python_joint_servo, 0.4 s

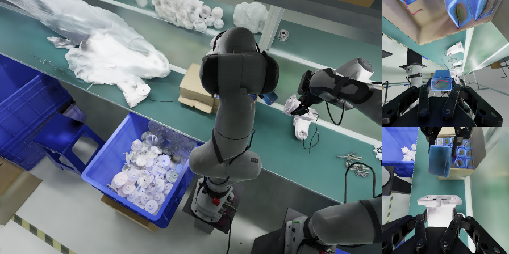R joints 35 -4 -12 -135 24 136 -84, 464 31 643, 2 32 -95, 100 -1 1, 64. L joints 21 13 1 -120 -49 86 -28, 466 187 673, -16 -88 -46, 95 -26 18, 58. Camera -329 188 1528, 46 23 -86, 45 -89 0
right.servo_j([0.606, -0.077, -0.215, -2.356, 0.411, 2.376, -1.471])
right.gripper.move(0.064)
left.servo_j([0.367, 0.220, 0.022, -2.087, -0.850, 1.509, -0.485])
left.gripper.move(0.058)

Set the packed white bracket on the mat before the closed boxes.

right.servo_j([0.600, -0.063, -0.223, -2.324, 0.440, 2.342, -1.503])
right.gripper.move(0.024)
left.servo_j([0.393, 0.213, 0.035, -2.196, -1.053, 1.488, -0.638])
left.gripper.move(0.017)
